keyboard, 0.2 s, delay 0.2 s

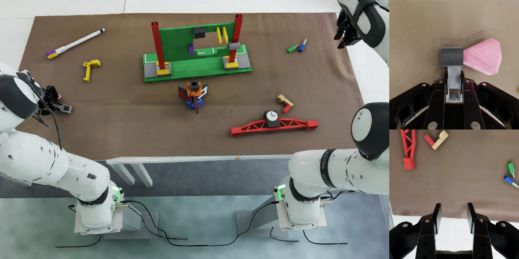R 514 771 701, 0 100 -1, -9 1 100, 39. L -612 1070 606, 17 97 15, 21 -19 96, 21. Camera 1089, -1 91 42, 100 1 0

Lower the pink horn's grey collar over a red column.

R> a1 L> a1 r6 w2 x21
